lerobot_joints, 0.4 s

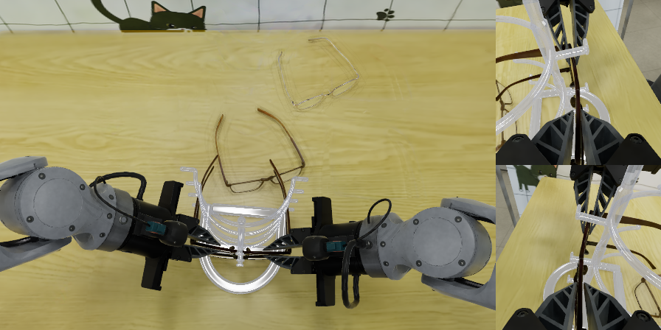R joints -32 -15 -17 -125 31 -1 19, 217 -42 120, 7 80 -59, 99 0 12, 6. L joints 30 -20 9 -124 -29 9 -33, 225 42 121, -6 -72 -69, -98 17 -9, 6. Camera 99 -10 849, 32 0 -95, 0 -100 0
{"right_j1.pos": -31.9, "right_j2.pos": -15.1, "right_j3.pos": -17.4, "right_j4.pos": -125.0, "right_j5.pos": 30.6, "right_j6.pos": -0.5, "right_j7.pos": 18.5, "right_grip.pos": 7, "left_j1.pos": 30.1, "left_j2.pos": -19.9, "left_j3.pos": 9.0, "left_j4.pos": -123.6, "left_j5.pos": -29.1, "left_j6.pos": 9.2, "left_j7.pos": -32.8, "left_grip.pos": 7}

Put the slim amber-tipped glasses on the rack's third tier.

{"right_j1.pos": -31.6, "right_j2.pos": -13.2, "right_j3.pos": -17.3, "right_j4.pos": -125.9, "right_j5.pos": 30.6, "right_j6.pos": -0.8, "right_j7.pos": 19.1, "right_grip.pos": 23, "left_j1.pos": 29.7, "left_j2.pos": -18.5, "left_j3.pos": 8.7, "left_j4.pos": -124.3, "left_j5.pos": -29.3, "left_j6.pos": 9.0, "left_j7.pos": -33.8, "left_grip.pos": 23}
